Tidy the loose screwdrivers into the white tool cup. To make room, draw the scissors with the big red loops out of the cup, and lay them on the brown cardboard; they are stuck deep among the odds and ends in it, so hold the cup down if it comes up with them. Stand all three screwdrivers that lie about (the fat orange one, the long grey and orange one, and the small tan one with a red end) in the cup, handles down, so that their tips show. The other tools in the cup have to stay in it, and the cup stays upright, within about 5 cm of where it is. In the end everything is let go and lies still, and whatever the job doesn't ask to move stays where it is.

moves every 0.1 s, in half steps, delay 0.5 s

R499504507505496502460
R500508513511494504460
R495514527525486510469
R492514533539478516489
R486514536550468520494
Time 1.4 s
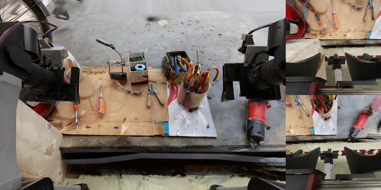C553 R572603322502589546600500497087 L437602325502589546600500494087

R478516537553462523500
R471518541553458523500
R467520541553456523500
R466518539555456522500
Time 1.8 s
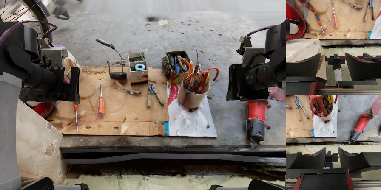C553 R573607327499586551600502499041 L437602325502589546600500494087

R466516535555456522500
R465514533555454522500
R464514531553454523500
R462516527551454522500
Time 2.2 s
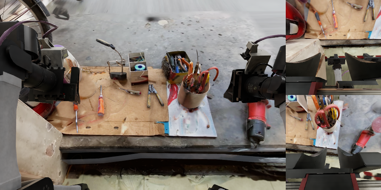C553 R575614336485567573599508513038 L437602325502589546600500494087

R462528527543454524500
R458538527528462524500
R451540528514468524500
R453528523502478521500
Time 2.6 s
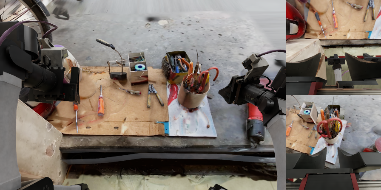C553 R575619346468539586594506532038 L437602325502589546600500494087

R455520517493484517500
R467508510495490512500
R480498505498492505500
R487496502500494504500
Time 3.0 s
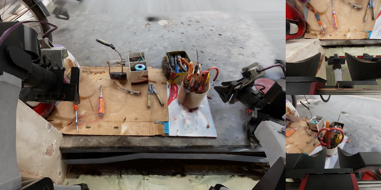C553 R573622355451510587587495549038 L437602325502589546600500494087

R489496501
R489496501
R488494499
R488494499
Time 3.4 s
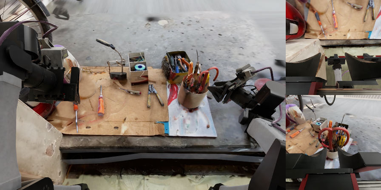C553 R569625358446507584584501555038 L437602325502589546600500494087

R488494499
R488494499
R488494499
R489496501
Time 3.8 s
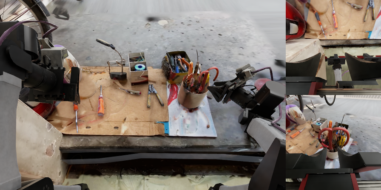C553 R568625358445507584584502555038 L437602325502589546600500494087

R492496502
R496498502
hold
R498496501
R499496503
R499496503
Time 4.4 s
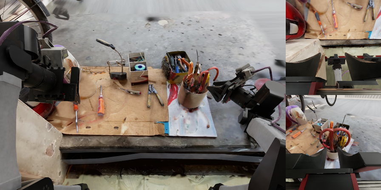C553 R567625358444507583583503556038 L437602325502589546600500494087

R499496503
R499496503
R499496503
R499496503
R501496502
R501496502
R501496502
R501496502
R496496506
R493498512
R487498524
R485498534
R488492539
R491492540502506499500
R493490541501508497500
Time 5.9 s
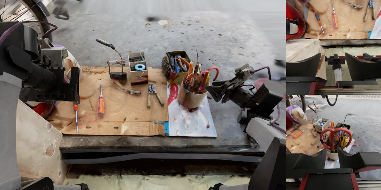C553 R566625358443507582582503557038 L437602325502589546600500494087

R493492541501508497500
R499492534504510498500
R503496530502510499500
R508496521500510500493
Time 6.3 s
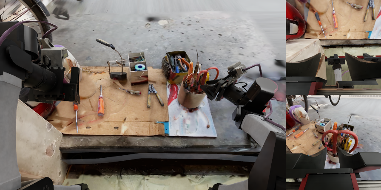C553 R561627361439507579580504560038 L437602325502589546600500494087

R510494515502508499493
R512490512502508499500
R512490512502508499500
R512490512501508497500
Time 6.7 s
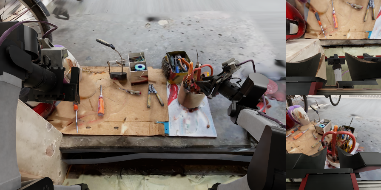C553 R558626366439507579579503561038 L437602325502589546600500494087

R512490510501506497500
R510490511502506499468
R510492511504506498468
R511492508503506496486
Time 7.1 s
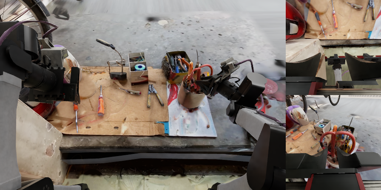C553 R558627367440507580580504560032 L437602325502589546600500494087

R509496509501506497500
R509496509501506497500
R511496508501506497500
R509486509501506497500
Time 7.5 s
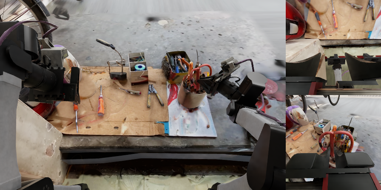C553 R558626367440507580580504560007 L437602325502589546600500494087

R509478509501506497500
R509454509503506496500
R509432509505506496500
R508408507509506496500
R508386507514506493500
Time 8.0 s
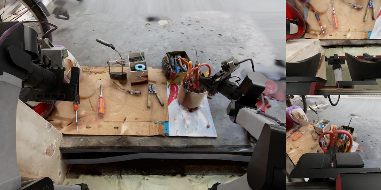C553 R558626367440507580580504560000 L437602325502589546600500494087

R504378505516506492500
R505384502514506493500
R504408500513506494500
R506426499511506495500
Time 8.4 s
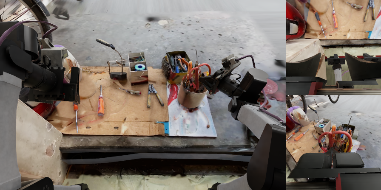C553 R558625368440511579580509559000 L437602325502589546600500494087

R505448497509506496500
R507458496509506496500
R506462495509506496500
R506464495509506496500
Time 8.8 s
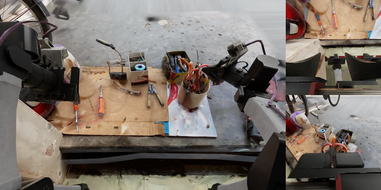C553 R558611369440509580580507560000 L437602325502589546600500494087

R506464495509506496500
R506464495509506496500
R506464495509506496500
R506464495509506496500
